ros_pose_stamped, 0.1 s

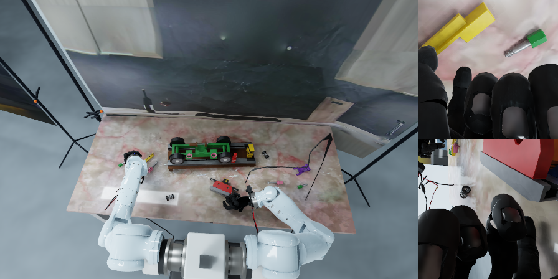R 327 -108 18, 54 45 -71, 49 -86 -17, 46, tips -41 -114 201, -14 -169 194, -6 -127 125, 12 -123 117, 18 -112 91. L 513 429 56, 19 -18 -97, 66 75 -1, 29, tips -10 128 210, 7 154 199, 4 121 123, 13 120 110, 29 119 94. Camera -91 -23 1274, 54 3 -84, 5 -100 0
right_pose: {position: {x: 0.3274, y: -0.1080, z: 0.0181}, orientation: {x: -0.903, y: -0.206, z: -0.337, w: 0.170}}
right_gripper: {position: 0.0457}
right_thumb: {thumb_x: -0.0408, thumb_y: -0.1137, thumb_z: 0.2013}
right_index: {index_x: -0.0140, index_y: -0.1688, index_z: 0.1942}
right_middle: {middle_x: -0.0065, middle_y: -0.1271, middle_z: 0.1246}
right_ring: {ring_x: 0.0123, ring_y: -0.1230, ring_z: 0.1167}
right_little: {little_x: 0.0183, little_y: -0.1121, little_z: 0.0912}
left_pose: {position: {x: 0.5133, y: 0.4295, z: 0.0558}, orientation: {x: 0.352, y: 0.927, z: -0.051, w: 0.121}}
left_gripper: {position: 0.0287}
left_thumb: {thumb_x: -0.0098, thumb_y: 0.1285, thumb_z: 0.2100}
left_index: {index_x: 0.0073, index_y: 0.1539, index_z: 0.1992}
left_middle: {middle_x: 0.0042, middle_y: 0.1208, middle_z: 0.1233}
left_ring: {ring_x: 0.0126, ring_y: 0.1198, ring_z: 0.1099}
left_little: {little_x: 0.0286, little_y: 0.1186, little_z: 0.0943}

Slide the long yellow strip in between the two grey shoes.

right_pose: {position: {x: 0.3274, y: -0.1083, z: 0.0180}, orientation: {x: -0.903, y: -0.207, z: -0.337, w: 0.170}}
right_gripper: {position: 0.0481}
right_thumb: {thumb_x: -0.0407, thumb_y: -0.1137, thumb_z: 0.2013}
right_index: {index_x: -0.0137, index_y: -0.1685, index_z: 0.1941}
right_middle: {middle_x: -0.0066, middle_y: -0.1271, middle_z: 0.1245}
left_pose: {position: {x: 0.5136, y: 0.4294, z: 0.0557}, orientation: {x: 0.352, y: 0.927, z: -0.052, w: 0.121}}
left_gripper: {position: 0.0310}
left_thumb: {thumb_x: -0.0097, thumb_y: 0.1285, thumb_z: 0.2100}
left_little: {little_x: 0.0284, little_y: 0.1187, little_z: 0.0942}
